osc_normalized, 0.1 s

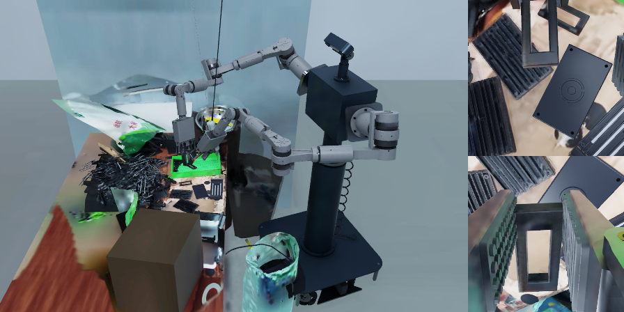R 597 -167 145, 3 30 -95, -87 -46 -17, 21. L 563 -116 181, 34 -40 -85, -90 -41 -17, 65. Camera 946 1414 1274, -28 -78 -56, -94 34 0

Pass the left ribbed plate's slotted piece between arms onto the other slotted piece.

[0.000, 0.000, 0.000, 0.000, 0.000, 0.000, 0.63, 0.004, 0.000, 0.035, -0.001, -0.007, -0.003, -1.00]
